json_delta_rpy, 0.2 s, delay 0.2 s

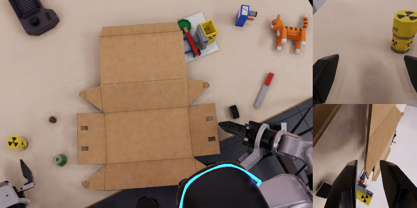R 177 -149 50, 66 59 -46, 18 47 87, 28. L 301 407 34, 96 3 -28, 0 -99 -13, 82. Camera 123 67 918, 20 -9 -98, -41 -91 0

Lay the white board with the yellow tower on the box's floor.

{"right": {"position": {"x": 2.0, "y": 6.0, "z": -3.9}}}
